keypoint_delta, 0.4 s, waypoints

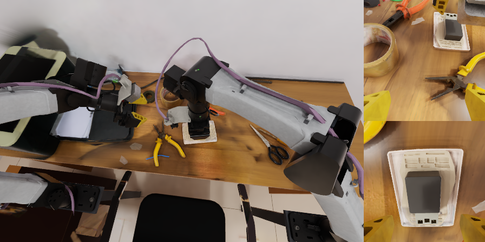R 31 483 213, 2 100 -1, -7 1 100, 61. L -156 450 260, 81 59 5, 14 -11 -98, 72. Camera 552, -5 90 43, 100 5 0

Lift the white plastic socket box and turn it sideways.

R501546495499500496498500505 L500500500501500496499501504
